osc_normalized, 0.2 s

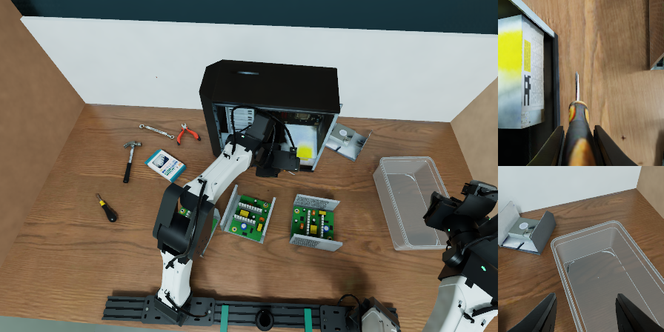R 274 -409 286, 85 -23 -47, -29 -96 -5, 39. L 422 -28 145, 20 -56 -81, -95 9 -30, 19. Camera 6 48 870, 50 3 -87, 6 -100 0

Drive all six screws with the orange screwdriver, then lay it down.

[0.000, 0.000, 0.000, 0.000, 0.000, 0.000, 0.15, 0.063, -0.172, -0.084, -0.281, 0.161, 0.199, 1.00]
